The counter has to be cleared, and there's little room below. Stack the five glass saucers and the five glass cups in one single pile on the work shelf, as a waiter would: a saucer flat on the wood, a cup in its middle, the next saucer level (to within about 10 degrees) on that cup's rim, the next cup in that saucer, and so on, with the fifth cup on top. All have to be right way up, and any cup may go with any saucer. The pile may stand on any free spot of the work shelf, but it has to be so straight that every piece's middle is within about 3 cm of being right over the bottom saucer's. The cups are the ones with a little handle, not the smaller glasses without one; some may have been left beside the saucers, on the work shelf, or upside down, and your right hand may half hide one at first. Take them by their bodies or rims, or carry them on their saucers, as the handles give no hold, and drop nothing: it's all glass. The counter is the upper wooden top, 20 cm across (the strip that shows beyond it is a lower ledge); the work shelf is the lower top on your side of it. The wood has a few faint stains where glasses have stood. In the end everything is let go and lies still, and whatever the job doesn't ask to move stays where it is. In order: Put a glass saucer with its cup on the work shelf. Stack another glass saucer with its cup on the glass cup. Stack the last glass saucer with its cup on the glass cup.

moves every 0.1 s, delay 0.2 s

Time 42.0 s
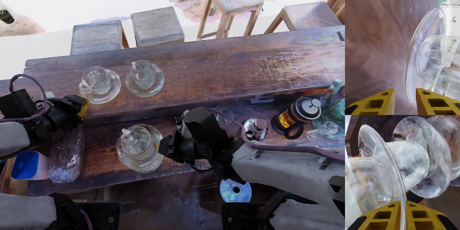C567 R488637279424564511562577485004 L428638318537559572524419554020

R496498504503500503497 L500501509
R497500503503500503497 L501502509
R497500503503500502497 L501503509
R497500503502500502497 L501502508
R498500503 L500501506
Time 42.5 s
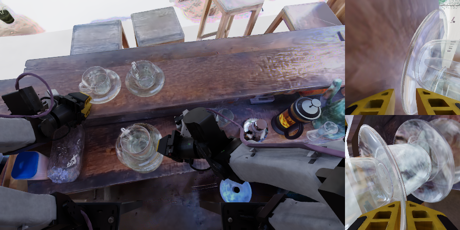C567 R487638280423563512561578487004 L429639321536558573524419553020

R498499503 L499502503
R499499502 L498502501
L498502500
L499502499
L499502499
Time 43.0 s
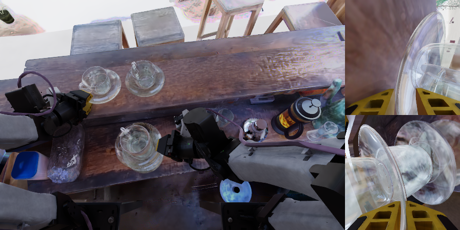C567 R486638280422562513561579487004 L429639323536558573524418552020

L499502499
L500501499
L500502498
L500502498
L500501498
L500501498
L500501498
R500499500501500500525 L500501498499500500492
R500499500501500500525 L500501498499500500492
R501501500500500499518 L501501498499500500489
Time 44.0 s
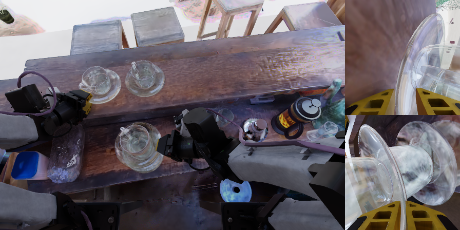C567 R486638280422561513560579488006 L429639323535558574524418552019

R505506498498501497500 L501500499499500500491
R515500495497501496500 L501499499500500500493
R524493493497501496500 L501498500
R529490507497504497500 L501491500
R529494519497506497500 L501484500
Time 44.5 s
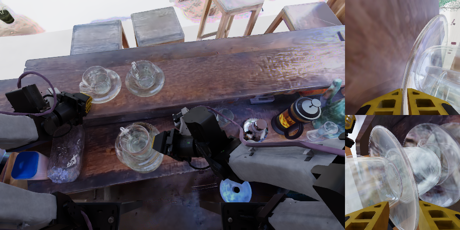C567 R486635281420558514558581491027 L429640323535559573524419554004

R522502520495505496500 L501481500
R516503525495505496500 L501476502
R511503530496506498500 L500471506504502500498
R512505537496508498500 L500465509506502500498
R510506527496507498500 L499465513508502501498
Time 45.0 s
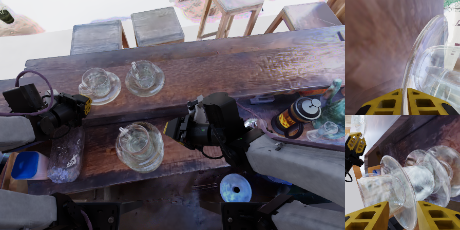C567 R494629291421558522556582487027 L429639320534563570522422559003

R508504528496506498500 L498468516510502502498
R508504532496507498500 L497472517510502502498
R509505541496509499500 L497475517510502502498
R508506532496508499500 L497474518511502502498
R506507531496508499500 L497473519512503502498
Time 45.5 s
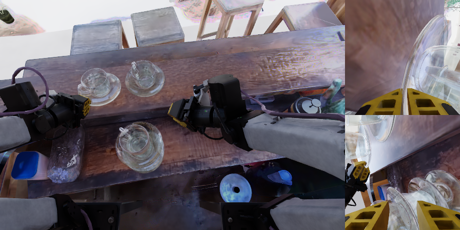C567 R497629305424557530554582481027 L430637318535565568521424562003

R504506535496509499500 L497474518511503502498
R504506541497510499500 L499479514509502501498
R505506537497510499500 L501487508506502500498
R500509528497509498500 L502495503503502499498
R496512521496507498500 L503500500
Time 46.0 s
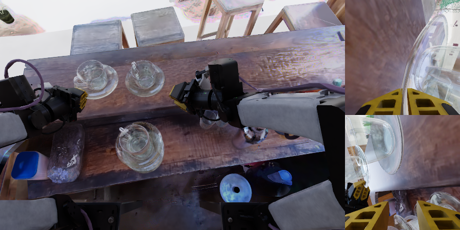C567 R498629319426557536552582477027 L428631322533560572524420556003

R493512518496506498500
R493512516497505499500
R492510512497504499500 L500502499
R494510511498504499500 L500502499
R494509510498504499500 L500503499
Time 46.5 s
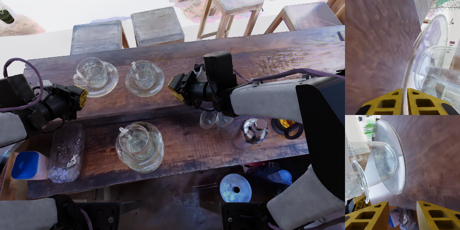C567 R497631327428557539551582473027 L429629323535558573524419553003

R495508510498504498500 L500502499
R494509510497504498500 L500502499
R495508509497503498500 L500502499
R498509506497503498500 L500502499
R500510503497503498500 L500502499
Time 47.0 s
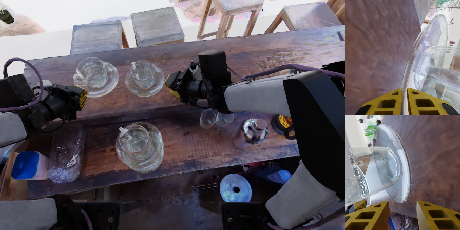C567 R494631330428557540550582473027 L429629323535558573524419553003

R501510501496503498500 L500502499
R501510501496503498500 L500502499
R501510501497503498500 L500502499
R501509500497502498500 L500502499
R500505500 L500502499
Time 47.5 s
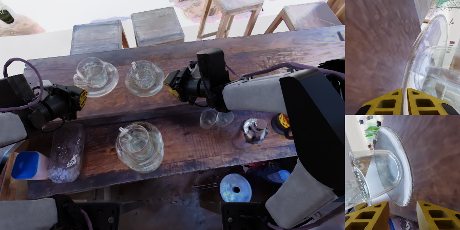C567 R494632331429557541550582472027 L429629323535558573524419553003

L500502499
L500502499
R501502499 L500502499
R501502498
R501501499
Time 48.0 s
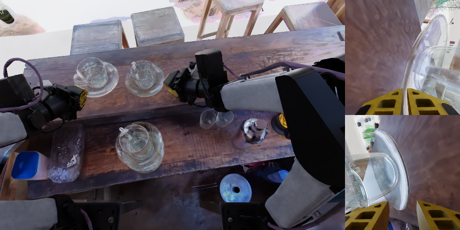C567 R494633332430559541551581470027 L429630323535558573524419553003

hold
hold
hold
hold
R495504503501500501493 L502494496500501500498
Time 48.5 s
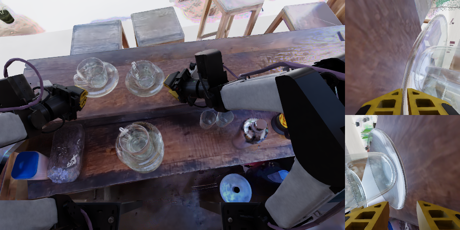C567 R494634331431560540551580469027 L429630323535558573524419553003

R490509505501500501493 L503488493500503500498
R489509505501500501495 L508480485500506501498
R490505505 L512472479502509501498
R492498506 L516467473503512500498
R493496508503501501500 L519468467502514499498
R493498507503501501500 L524474462500516498498
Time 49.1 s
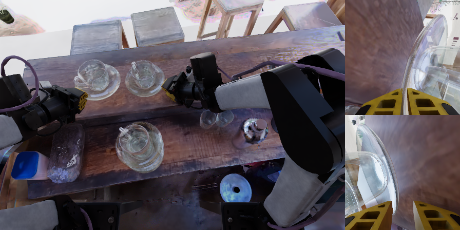C567 R491638331431561538552579468020 L431626319538560571527420553003

R493500506 L528476459499517498498
R495500504 L523483469499514497498
R495500504 L524483469499514497498
R495499505 L525482468499514497498
R495498505 L523481472500512497498
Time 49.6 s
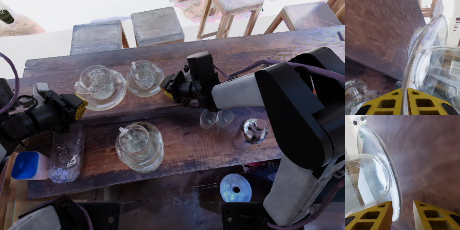C567 R490639333431561539552580468020 L438617307548559564537420547003

R494498505 L526480469501514497498
R494498505 L530482466500515496498
R494498505 L531485463499515496498
R495499505 L535486460499516496498
R495499505 L535489460498516495498
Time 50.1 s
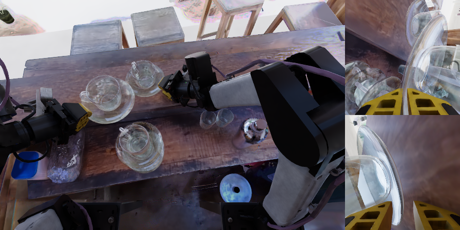C567 R488639333431560539552580469020 L444613297556560557544420541003

R496499504 L533492462498514494498
R496499503 L529495465497512494498
R497499502 L522498473496509494498
R496500503 L520502475495508494498
R496500503 L518505476495507493498
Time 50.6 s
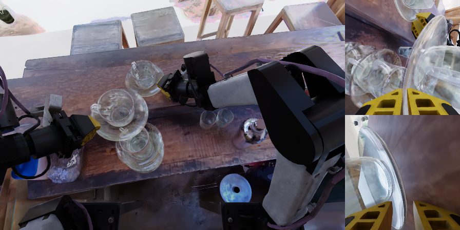C567 R487639334431560540551580469020 L453609286563560550551420532003

R496500503 L518506477495506494498
R497500502 L517504478496506494498
R497501502 L516503480496505494498
R497501502 L514503482496505494498
R497501502 L514504482496505494498
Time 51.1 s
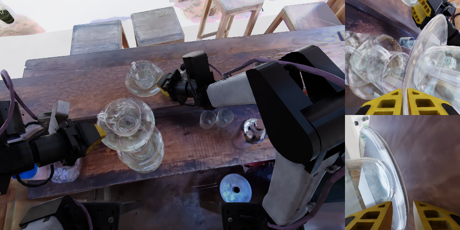C567 R487639335430560540551580469020 L456610282566560545553420530003

R498501501 L515504482496505494498
L513503484496504494498
L511501486496503494498
L509500488495502493498
L509500489495502494498
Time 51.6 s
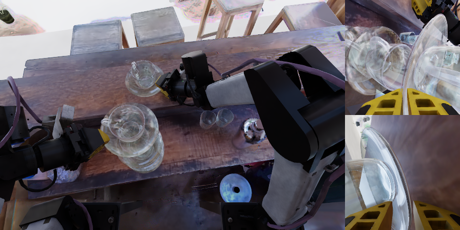C567 R486639335430559541551581470020 L458611279567561543554421528003

L509500489496502494498
L509500490496502494498
L508500491496502494498
L506500493497501495498
L504500496498501497498
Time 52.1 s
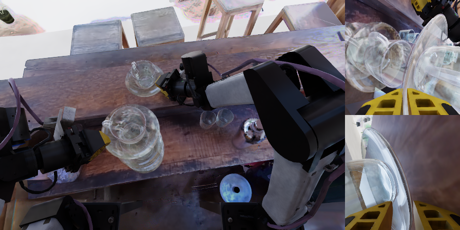C567 R486639335430559541551581470020 L459611278569560542553420528003

L502500498
hold
hold
hold
hold
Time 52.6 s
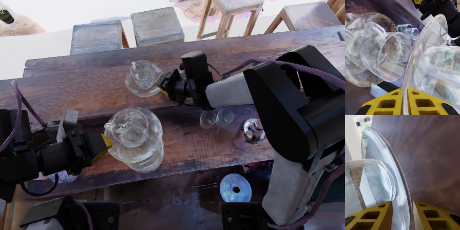C567 R486639335430559541551581470020 L461611276571558539550419530003

R500501499500500500492 L495511502499499500498
R500501499500500500492 L491521503498499499498
R500499499500500500489 L492521503
R500498500500500500491 L493516504
R500498500500500500493 L496507505505502502498
R500498499 L496504505506501502498
R501491499 L497505504504501501498
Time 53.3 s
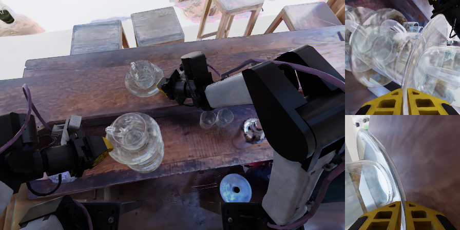C567 R486640335430559541550581469002 L459617276572559536548420535003

R501485499 L497505503
R500482499 L497504502
R500478499 L497503502
R499475500 L498503502
R498473502503499501499 L499503501
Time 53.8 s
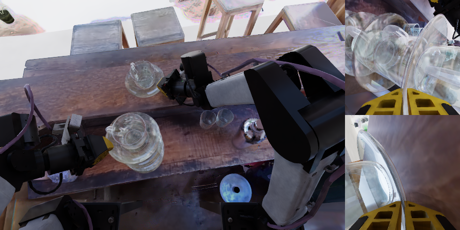C567 R486639335431561540551580467002 L459619276572559537549419533003

R497471504504499502499 L499503501
R497468506505498502499 L498502501
R496466507506498503499 L498503501
R495465507507498503499 L498503501
R495465508508499504499 L498503501
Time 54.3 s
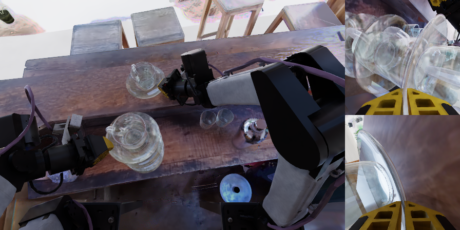C567 R487639333433564537553577464002 L459619277572558537549419532003

R494466510508499505499 L498503500
R494466511509498505499 L498503500
R493466511509498505499 L498502500
R493467511509498505499 L498502500
R493467511509498505499 L499502500
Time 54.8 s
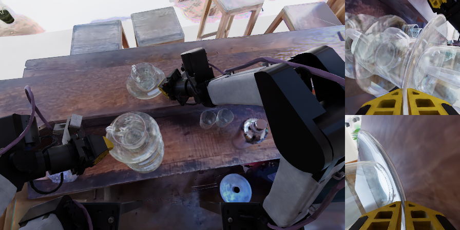C567 R488638332434565536554576463002 L459620277573557538548418531003

R493467511510499505499 L499502500
R493470512509499505499
R494478510507499505499
R495488507505499503499
R497497503503499502499
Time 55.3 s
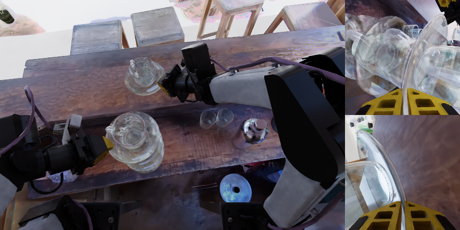C567 R487632334432562539553578466002 L458620277573557538548418531003

R499501500
hold
R500503499
R501504498
R501505498
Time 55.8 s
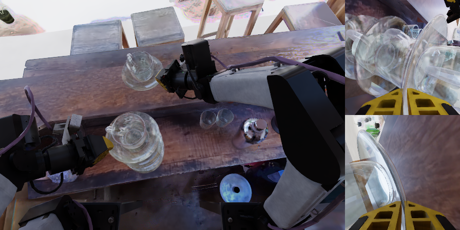C567 R486629336430559541551581470002 L458620277573557538548418531003

R502505498
R502505497
R502505497
R501505497
R501505498
R501503499
R501503499
